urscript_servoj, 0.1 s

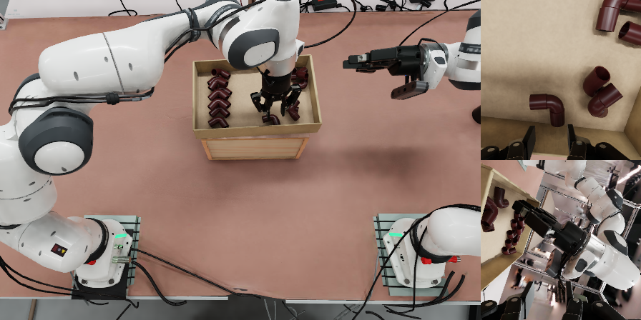R joints 0 -9 1 -143 91 91 115, 429 -244 403, -1 100 0, -34 0 94, 40. L joints -25 33 -38 -80 6 102 -73, 345 -55 282, -23 -6 -97, 21 -98 1, 41. Camera -55 34 1047, 32 2 -95, -1 -100 -2
servoj([0.0022, -0.1604, 0.0129, -2.4984, 1.5797, 1.5803, 2.0056]) # right
rq_move(140) # right
servoj([-0.4413, 0.5673, -0.6621, -1.3910, 0.0975, 1.7801, -1.2818]) # left
rq_move(136) # left

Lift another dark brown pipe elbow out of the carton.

rq_move(139) # right
servoj([-0.4651, 0.5805, -0.6472, -1.4369, 0.1283, 1.8510, -1.3087]) # left
rq_move(137) # left
